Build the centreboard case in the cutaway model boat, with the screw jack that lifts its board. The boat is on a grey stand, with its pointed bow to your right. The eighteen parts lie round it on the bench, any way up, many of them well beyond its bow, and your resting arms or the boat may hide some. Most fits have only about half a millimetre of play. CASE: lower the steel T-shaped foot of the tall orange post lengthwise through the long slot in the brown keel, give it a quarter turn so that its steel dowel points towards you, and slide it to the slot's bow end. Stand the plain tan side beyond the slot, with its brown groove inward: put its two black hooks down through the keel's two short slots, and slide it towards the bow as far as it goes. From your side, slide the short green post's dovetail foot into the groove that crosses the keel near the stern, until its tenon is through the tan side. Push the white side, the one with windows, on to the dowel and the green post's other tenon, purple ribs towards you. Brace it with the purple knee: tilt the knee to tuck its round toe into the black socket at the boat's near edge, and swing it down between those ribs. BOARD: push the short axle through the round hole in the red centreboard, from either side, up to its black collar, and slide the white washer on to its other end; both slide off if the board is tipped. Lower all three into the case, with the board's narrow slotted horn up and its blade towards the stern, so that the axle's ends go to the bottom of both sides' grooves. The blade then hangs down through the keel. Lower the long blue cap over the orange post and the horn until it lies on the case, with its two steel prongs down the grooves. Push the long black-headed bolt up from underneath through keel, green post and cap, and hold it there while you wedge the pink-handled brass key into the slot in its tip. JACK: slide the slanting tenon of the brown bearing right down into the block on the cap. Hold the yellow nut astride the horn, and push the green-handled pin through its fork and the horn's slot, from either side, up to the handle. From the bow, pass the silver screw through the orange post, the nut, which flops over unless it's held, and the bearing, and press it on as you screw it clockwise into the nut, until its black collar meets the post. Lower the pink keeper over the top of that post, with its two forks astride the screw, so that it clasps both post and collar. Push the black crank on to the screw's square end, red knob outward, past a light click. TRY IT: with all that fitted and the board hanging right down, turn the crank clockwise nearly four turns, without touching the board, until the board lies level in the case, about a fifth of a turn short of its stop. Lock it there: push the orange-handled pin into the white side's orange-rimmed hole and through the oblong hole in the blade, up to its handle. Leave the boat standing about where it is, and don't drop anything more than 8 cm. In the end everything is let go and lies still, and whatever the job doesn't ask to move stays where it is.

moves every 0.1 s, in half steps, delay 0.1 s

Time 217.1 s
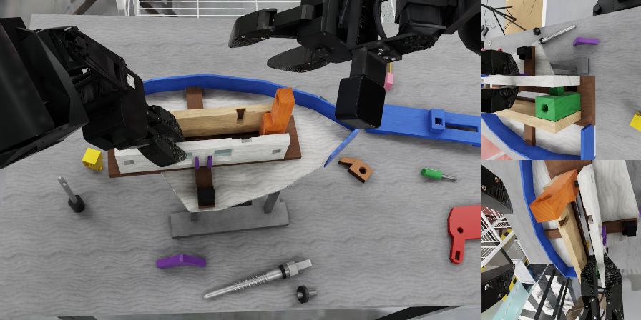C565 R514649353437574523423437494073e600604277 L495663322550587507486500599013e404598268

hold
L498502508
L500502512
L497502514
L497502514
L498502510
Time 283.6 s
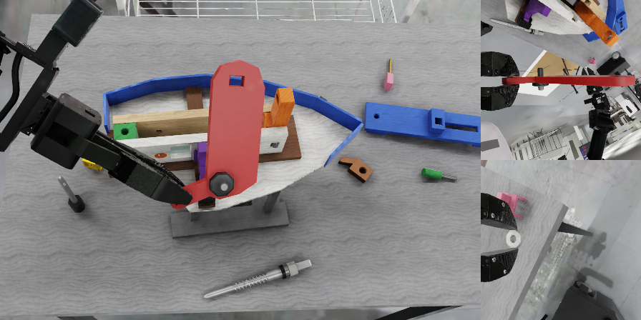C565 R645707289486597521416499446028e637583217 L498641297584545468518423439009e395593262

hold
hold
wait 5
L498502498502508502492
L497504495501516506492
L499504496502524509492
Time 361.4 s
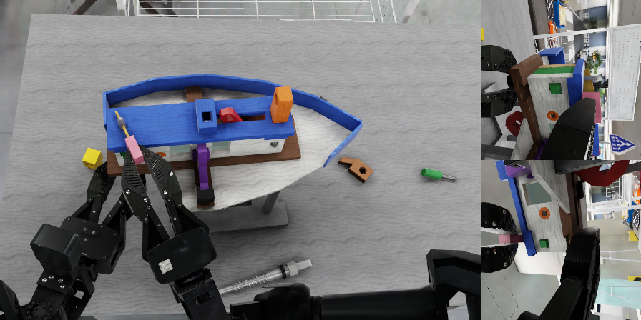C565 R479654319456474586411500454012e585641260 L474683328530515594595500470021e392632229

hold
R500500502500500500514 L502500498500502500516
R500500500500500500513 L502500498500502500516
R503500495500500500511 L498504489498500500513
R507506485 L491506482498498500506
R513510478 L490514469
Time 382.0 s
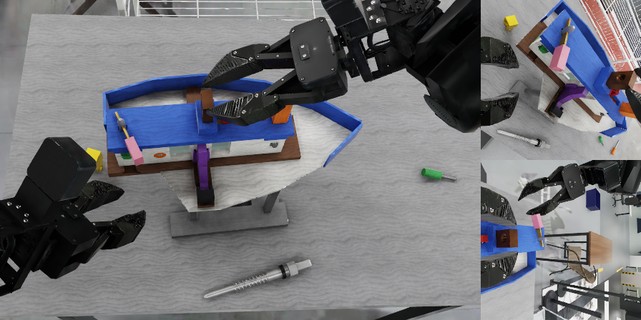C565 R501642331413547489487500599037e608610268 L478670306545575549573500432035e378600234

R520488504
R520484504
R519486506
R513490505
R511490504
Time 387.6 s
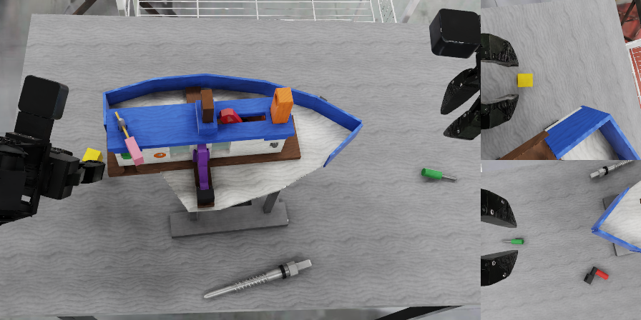C565 R594669339492600501507499600034e622596258 L452701334515586548596500471041e389613247

R518544500498502491500
R524556501498502489500
R531574496497504485500
R517546497498502491500
R513546497497502493500
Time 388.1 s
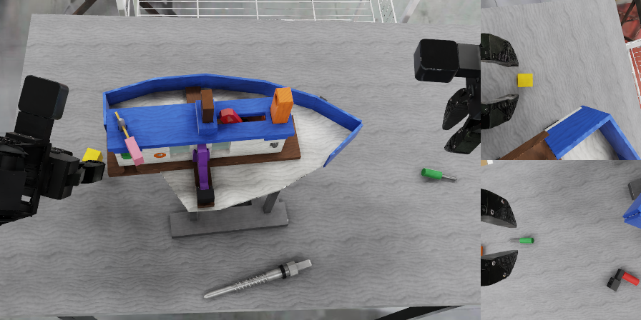C565 R600682340502600500509500600034e620599260 L452701334515586548596500471041e389613247

R520558502498502489500
R523572497497504487500
R515544497497502493500
R509536496499502496500
R508538500
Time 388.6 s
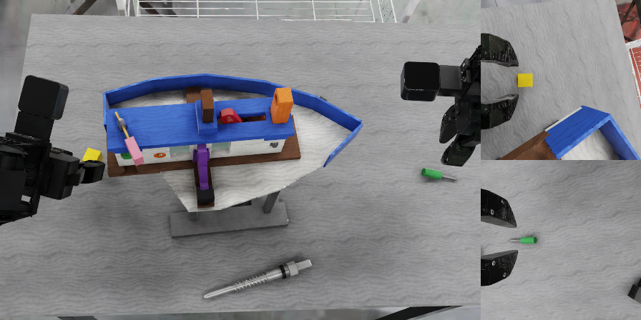C565 R605694340509600499512500599034e617604262 L452701334515586548596500471041e389613247

R505542495499500496500
R507534497
R502524498
R503520496
R500518498
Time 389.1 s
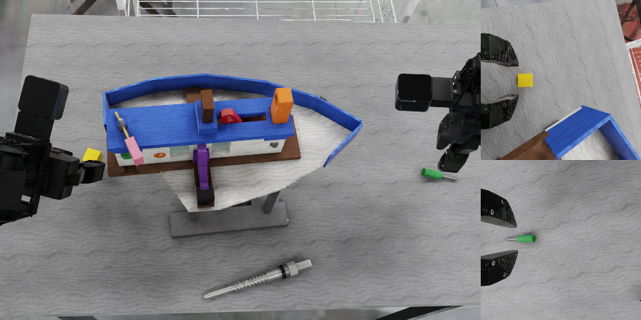C565 R607701340511599499512500599034e615606263 L452701334515586548596500471041e389613247

R498520498
R498520498
R499520496498500498500
R498516498
R500510498
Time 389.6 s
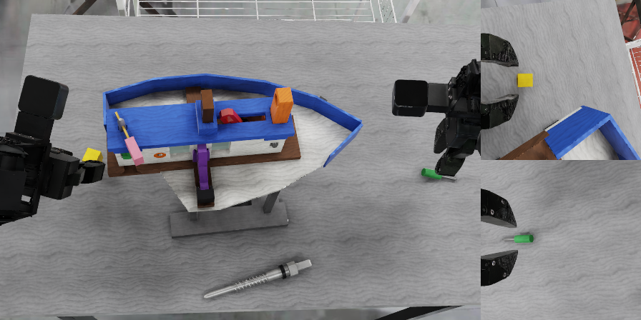C565 R607705340511599499512500599034e614608264 L452701334515586548596500471041e389613247

R500506498
R498504498
R500504498
R500504498
R498504498
R498504498
R498504498
R498504498
R498504498
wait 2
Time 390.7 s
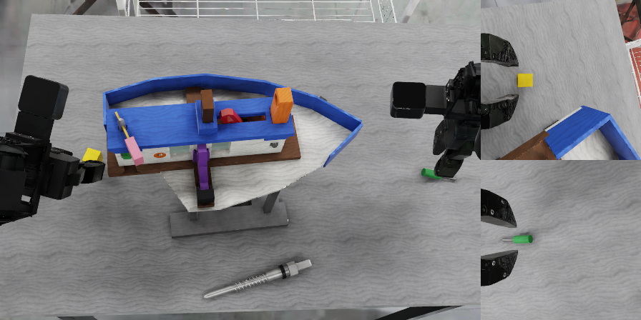C565 R607706340512599498512500599034e613609264 L452701334515586548596500471041e389614247

hold
R498518500 L501516506500498500500
R496534501 L503530513
R498546498498502500500 L507540516
R503548496 L506540520
R505538497 L505532515
R505528497 L502524511
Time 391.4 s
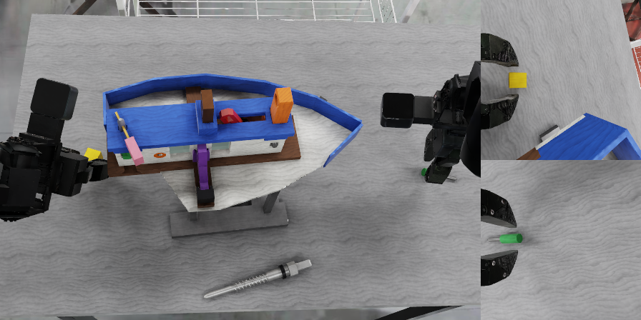C565 R606715340512599498513500599034e610612266 L454708338514586549596500472041e393617249

R504514501 L501512506
R502504498 L500504502
R500500500500500502466 L502500500500500500460
R500500500500500502466 L502500500500500500460
R502498500500502500476 L500500500500500500468
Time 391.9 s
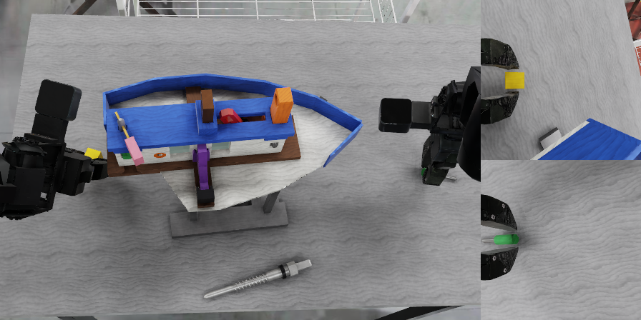C565 R607717340512599498513501599020e609614266 L454711339514586548596500472028e395618250

R502498500502502500486 L498500500500500500478
R500498500502500500486 L500500500500500500478
R500498500500500500486 L500500500500500500478
R502488502 L500488500
R502478502 L500478500
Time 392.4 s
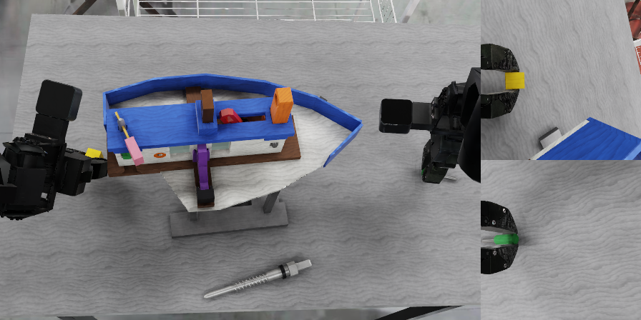C565 R607717339512599498513500599015e610613266 L454711339514586548596500472023e394618250

R502462502 L499460504
R502452500 L498446508
R502448502 L498442508
R501450504 L499444506
R501470504 L499466506e496498497
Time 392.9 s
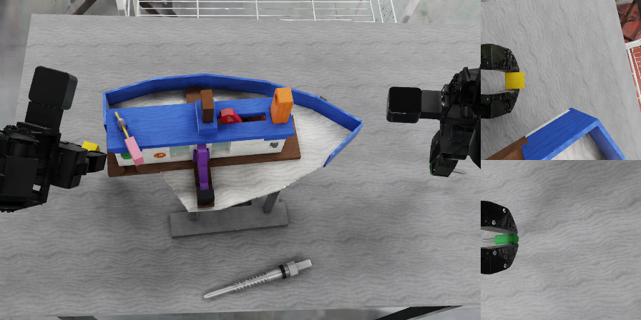C565 R607708339512599498513501599015e613609264 L454702338514587548596500472023e393615250

R502488502 L501484506e501506496
hold
hold
L500496502
L500496502
hold
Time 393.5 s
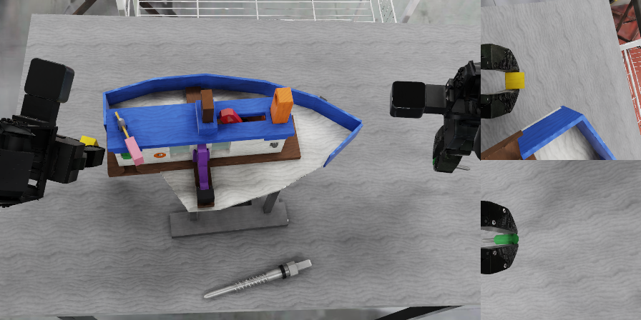C565 R607705340512599498513500599015e614608263 L454699339514586548596500472023e392614250

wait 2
R489492485501492506490 L489486514498498491490
R478486469502484511490 L480474527495498485490
R464478454503474515490 L459452549494496478490
R448474443505466517490 L458438555495496473490
R437464436506462520490 L450420563500492469490
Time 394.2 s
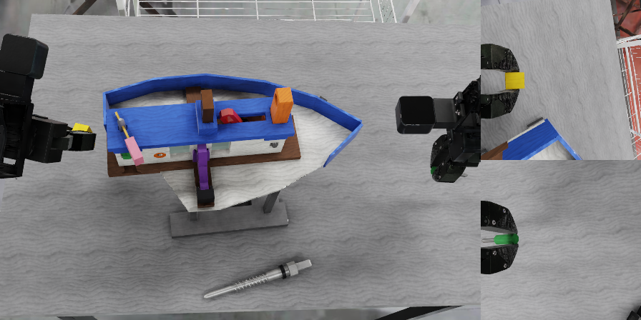C565 R603701333504600501500499600015e621604256 L451693344526586544595486472023e391611251

R425458430506458522490 L451410561501492467490
R420454433508456520490 L449404561504494470490
R417452436511458518490 L447400561508494473490
R414450442511458518490 L444402554509496477490
R413448446511460517490 L443404552512496480490e499480506
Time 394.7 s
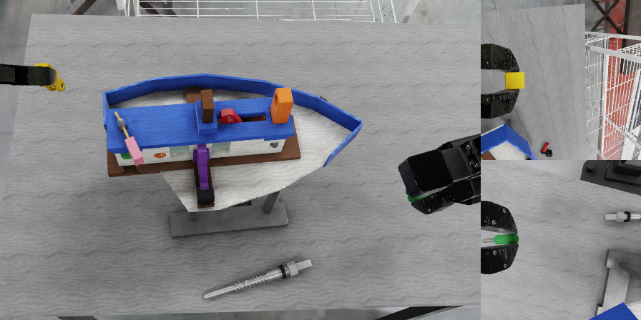C565 R584690316486599507465489593015e631597241 L440670358547575547588461475023e389602252

R412444453511460515490 L435406550515498487490e501480506
R409442457513460515490 L431412547516502491490
R410442463516460513490 L424436544518512512490
R411444466514460513490 L416462542518520530490
R408440471516460511490 L445496532514528544490
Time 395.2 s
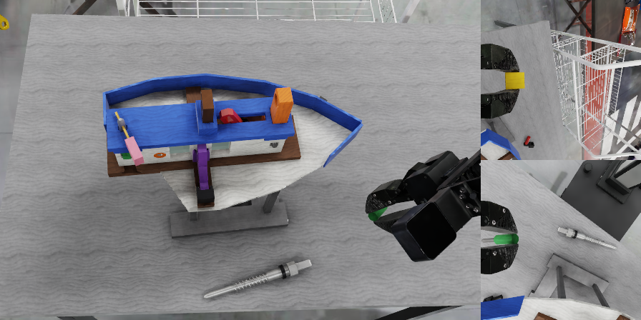C565 R562676304470595509437473573015e634593234 L422651369551567554586463464023e390595255

R409440475518462510490 L469518524510530551490
R402438480520458510490 L503526517508536551490
R403440486520458510490 L520524514508538549490
R403438496523458509490 L550516514507542546490
R403438503527456508490e477528552 L573512513508544542490
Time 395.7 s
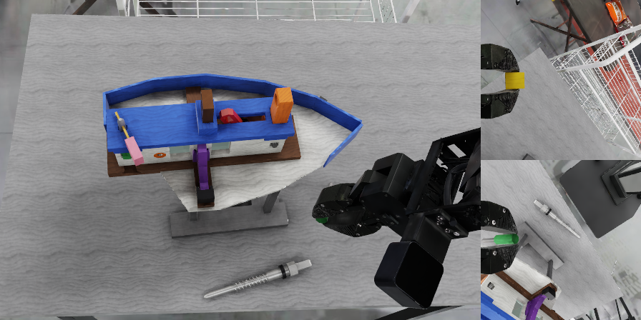C565 R538661299459590512419457541015e632593240 L418655375533581548578505437023e395590262

R407440514530456504490e469534561 L598498508507546534490e531496527
R412446521530456504490 L608492500507544528490
R426460534526462503490 L616484493505538517490
R438474543524470503490 L615480485502534511490
R457498538514484501490 L609476477501528506490
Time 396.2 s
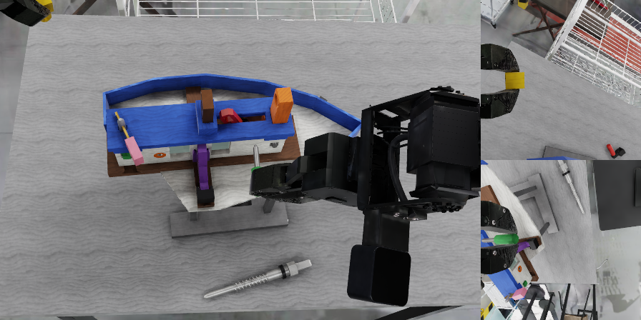C565 R517649304450585517413450497015e623599255 L444654375529587541546525415023e403587269

R470512529506494501490 L608476469499524504490
R485512513 L606474462496522499490
R496506501 L605472456495520497490
L598468451493518496490e524498513
L601466445491516494490e526500513
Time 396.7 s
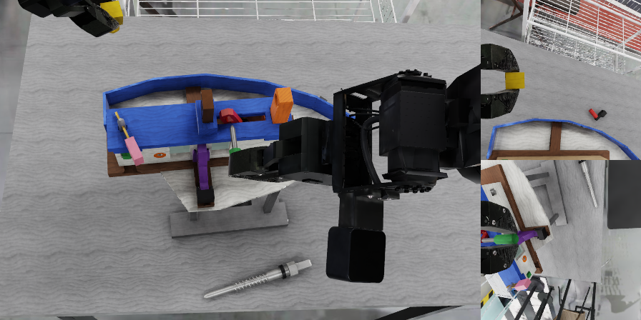C565 R512650309449584519414450490015e619601261 L471648366535588532528523407023e409584272

L598466440489514492490
L593468433487514493490
L587464432489512494490
L586464428487512493490
L579466424485510493490
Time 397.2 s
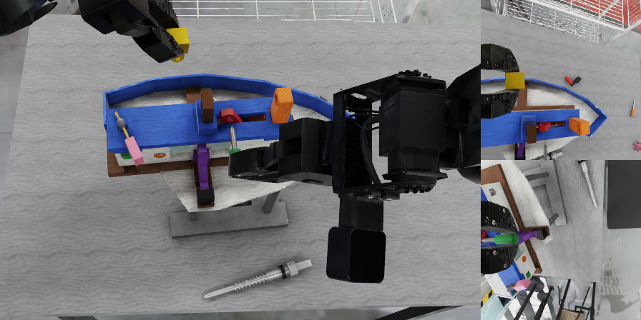C565 R512650309449584518414450490015e619601261 L494640349543588518518511402023e415582276

L573466421485508493490
L558486434489508494490
L547506448491506496490
L525528468492502498490
L513534486
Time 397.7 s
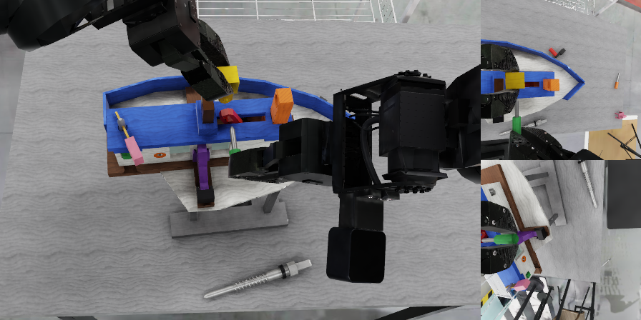C565 R512650309449584518414450490015e619601261 L509638333548588506512500401023e420582277

L501524496
L500508498
hold
hold
L498500500500502498490
L498502498501502496490
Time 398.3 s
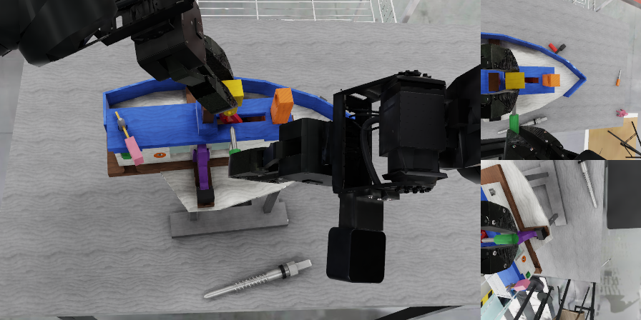C565 R512650309449584518414450490015e619601261 L510641332549587505511499401023e420585278

L496508497
L498510498
L500510498
L500512500
R500504502 L500512500
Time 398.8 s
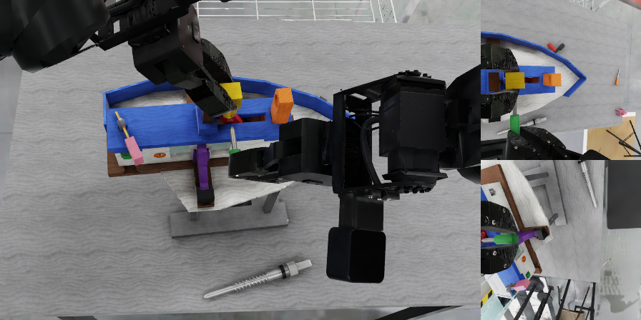C565 R512650309449584518414450490015e619601261 L510643332550587505511499401023e419586277

R499508504 L498512500
R499512506 L498512500
R497512505498498500490 L498512500
R499512506 L498514500
R499512506 L498514500
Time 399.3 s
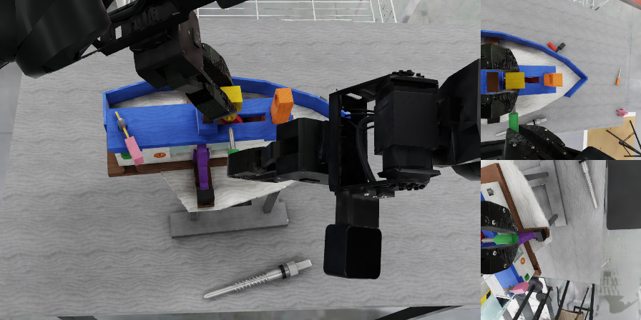C565 R511652310449584517414450490015e618602261 L510645332550586505511499401023e419588277

R499512506 L498514500
R499510504 L498512500
R500506502 L498508500
L498506500
L496504499
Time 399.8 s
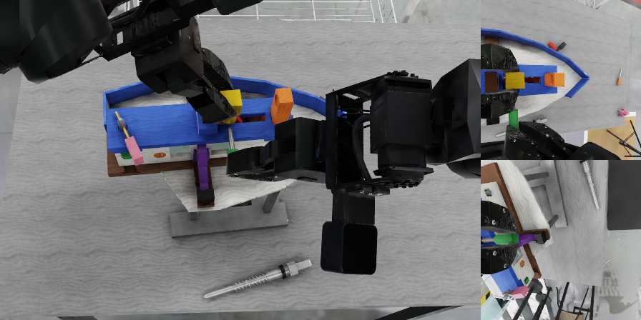C565 R511655311449584517414450490015e617603262 L510647332550586505511499401023e419589277

L496504499
L496504499
L498504500
L498504500
L498504500
L498504500
L498504500
L498504500
L498502500
hold
R499498504 L496504499
R499498506 L496506499
R500498508 L496506499
R501500506 L496506501
R501500504 L496506501
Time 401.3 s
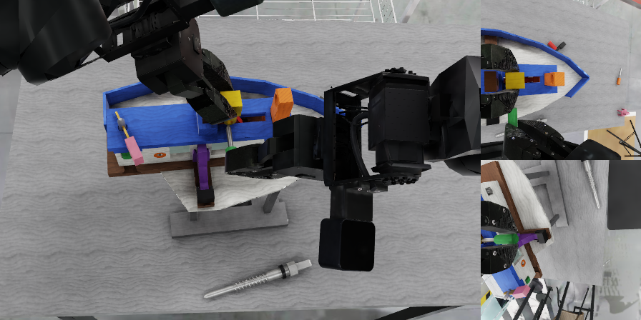C565 R511654312449584517414450490015e617603262 L511647332550586505510499401023e419589277

L494504501
L494504501
L494504501
L494504499
L494504501
L496504501
L496504501
L496504501
L496504501
L496504501
L496504499
L496504499
R502498500 L496504501
R504496503 L496504501
R503498507 L496504499
R502500509 L496504499
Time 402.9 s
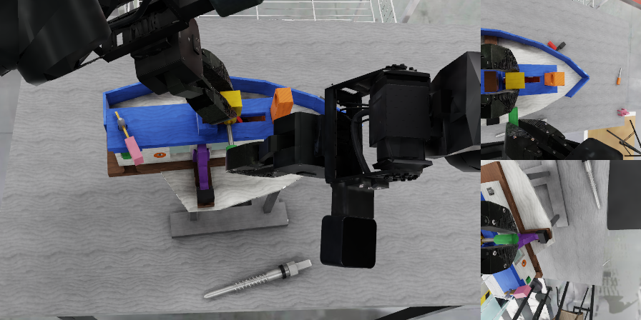C565 R511654313449584517414450490015e617603263 L510647332550586505510499401023e419589277

R500500510 L496504501
R498498512 L496504501
R500500512 L496504499
R500500512 L496504499
R498500512 L496504499
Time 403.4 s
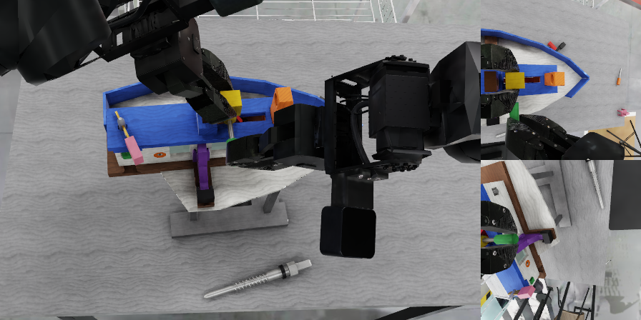C565 R511654315449584517414450490015e616603264 L510647332550586505510499401023e419589277

R498500510 L496504499
R500502510 L496504499
R500502510 L496504499
R499500506 L496504499
L496504499
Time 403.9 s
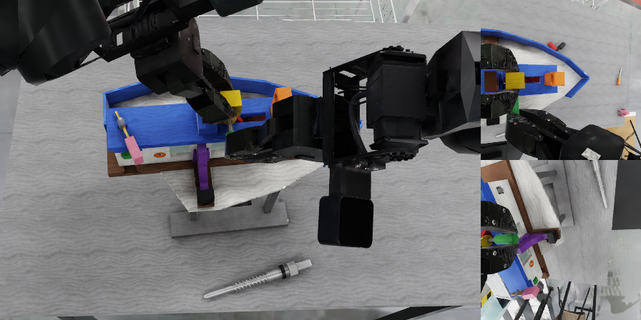C565 R511654318449584517414450490015e614603265 L510647332550586505510499401023e419589277

L496504499
L496504499
L496504499
L496504499
L496504499
L496504499
L496504499
L496504499
L496504499
L496504499
L496504499
R501502506 L496504499
R500502510 L496504499
R500500512 L496504499
R500500512 L496504499
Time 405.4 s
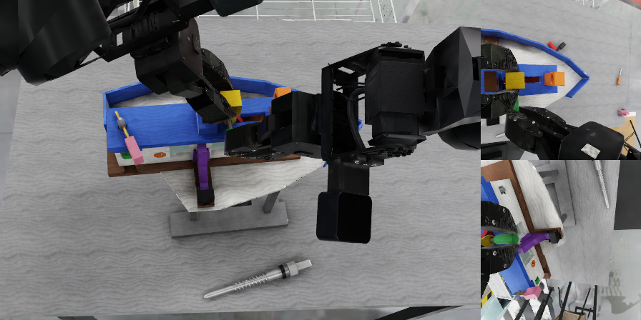C565 R511654319449584517414450490015e614603266 L510647332550586505510500401023e419589277

R500502512 L496504499
R500502512 L496504499
R500500510 L496504499
R500500508 L496504499
L496504499
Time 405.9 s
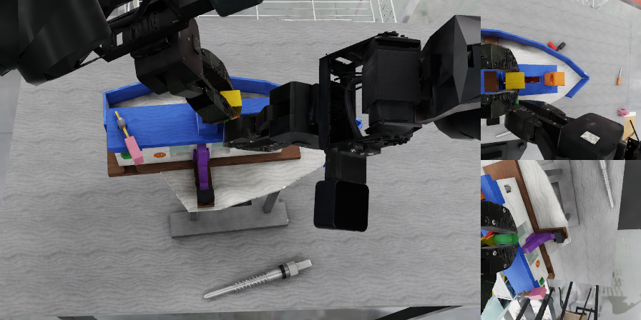C565 R510654322449584517414450490015e612603267 L510647332550586505510499401023e419589277

L496504499
L496504499
L496504499
L496504499
L496504499
L496504499
L496504499
L496504499
L496504499
L496504499
L496504499
L496504499
R500500500500498500514 L496504499
R500500500500498500508 L496504499
R500500500500500500506 L496504499
R496496499 L496504499
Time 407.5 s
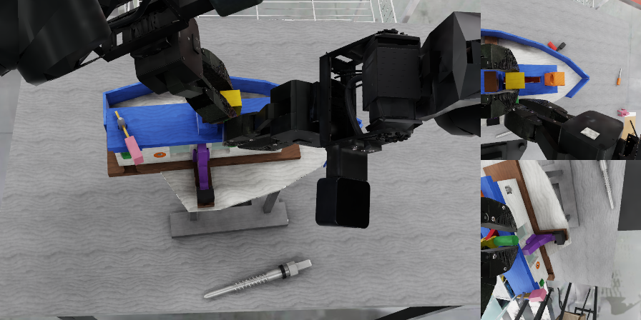C565 R511655322449584517414450489021e612602268 L510647332550586505510500401023e419589277

R496496499 L496504499
R496496499 L496504499
R500490498 L496504499
R507482497 L496504499
R513474497 L498504500
R515474495
R513476495 L500504500
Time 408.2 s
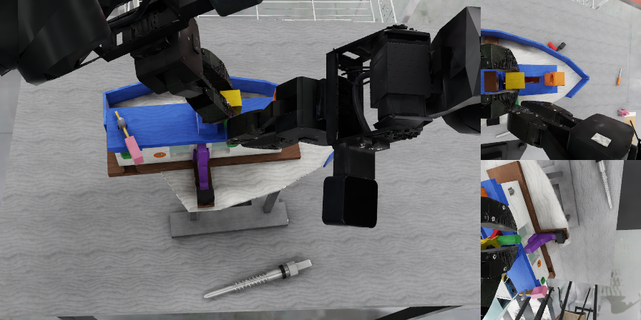C565 R512651322449584517414450490022e613601267 L510647332550586505510500401023e419589277

R509486496
R507490495
R507490493 L500502500
R509486494
R509488494 L502502500
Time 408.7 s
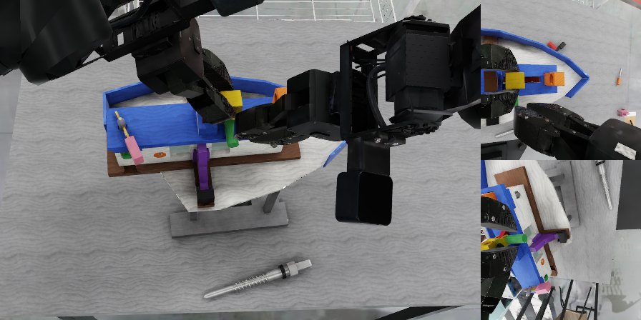C565 R514648321449584517414450490022e614600266 L511648332550586505511499401023e419589277

R509488494
R505492495
R501496494
R501500494
R501500496
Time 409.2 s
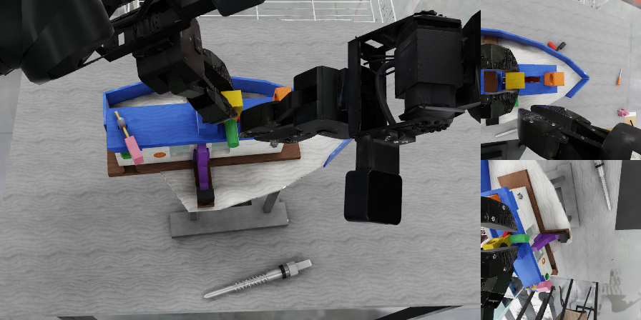C565 R515646321449584517414450490022e616599265 L511648332550586505511499401023e419589277

hold
hold
R501502496
R501502496
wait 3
R510500492491506502500
R517500485485514505500
R528504481478526508508
R534506472472530509508
R546514466467536503507
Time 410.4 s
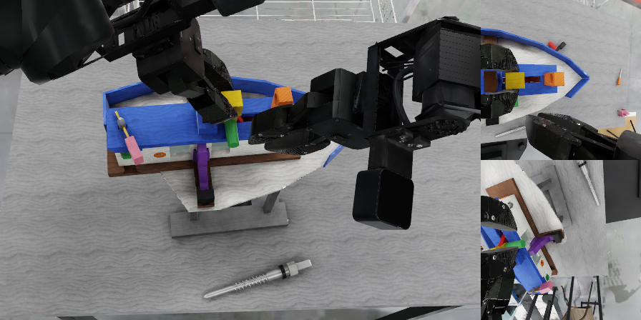C565 R520646317447584513416446508025e620598260 L511648332550586505511499401023e419589277

R550518463465542501500
R552532457465546499500
R552546455464546495500
R550564453466544489500
R552576455468546487500
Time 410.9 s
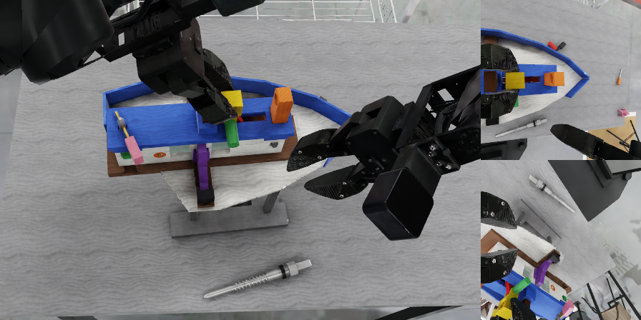C565 R533653309452587508429456555030e628597248 L511648332550586505511499401023e419589277

R546590456471542484500
R541596461471540482500
R534600464475534483500
R529604469477530481500
R524606472479528481500e480552516
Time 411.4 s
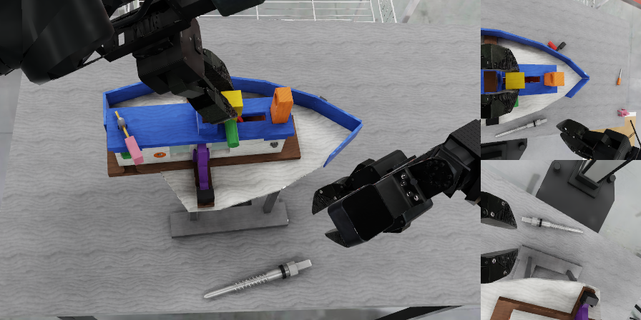C565 R545677300467595501452482586030e629600244 L511648332550586505511499401023e419589277

R521606476481526482500e476558518
R514598482486520487500
R507586485490514490500
R502570490493508494500
R495556493
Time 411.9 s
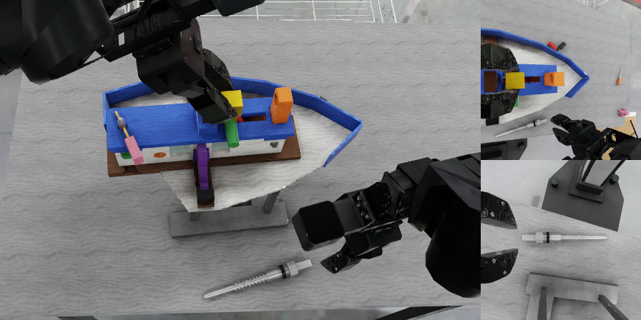C565 R548701296479598494467498594030e624611248 L511648332550586505511499401023e419589277

R497530495
R497512495
R498502500
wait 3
R495516497502500502500
R487532493503502505500
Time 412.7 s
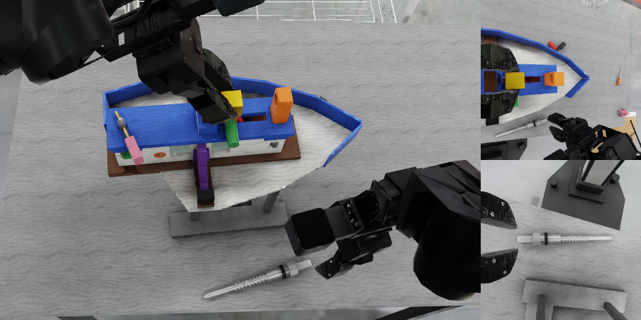C565 R548706296479598494468499595030e622614249 L511648332550586505511499401023e419589277

R486544489
R486546489
R491538494
R495530495
R496516499
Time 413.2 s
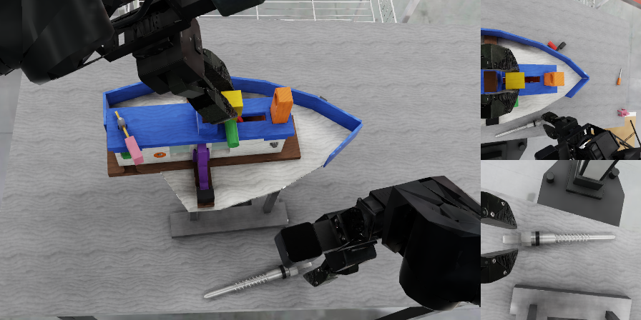C565 R545716294477597495468497595030e620618249 L511648332550586505511499401023e419589277

R498506498
R500500500500500502470
R500500500500500502470
R502500500500500500479
R502500500500500500489
